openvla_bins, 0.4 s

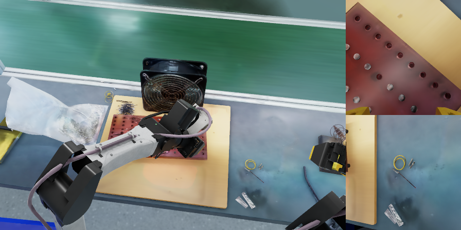R 391 117 810, -39 -2 92, 85 38 37, 94. L 60 74 982, 43 11 89, 65 65 -40, 40. Camera 968, 0 -55 -84

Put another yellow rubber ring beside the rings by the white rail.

128 128 128 128 128 128 255 164 140 123 125 134 139 110
